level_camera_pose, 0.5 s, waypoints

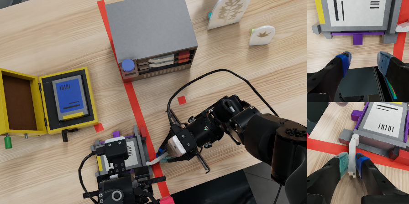R 16 801 44, -75 46 -47, -53 -1 85, 8. L -57 766 -11, -1 99 11, 98 -1 21, 38. Camera 817, 0 98 22, 100 0 0
R504700261425546453447499585008 L486691247499599511598499521038

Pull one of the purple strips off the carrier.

R504700261425547453446499584000 L483695248499600506597499523038
